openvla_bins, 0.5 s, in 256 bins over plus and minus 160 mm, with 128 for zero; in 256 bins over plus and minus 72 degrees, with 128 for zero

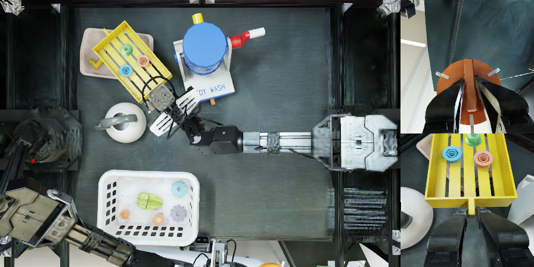R -112 -110 763, -52 -61 60, 76 -66 -1, 8. L 127 308 552, 96 -3 -28, 5 -96 27, 12. Camera 870, 1 -1 -100

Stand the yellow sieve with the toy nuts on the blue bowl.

113 112 133 128 127 130 0 128 128 128 128 128 128 0
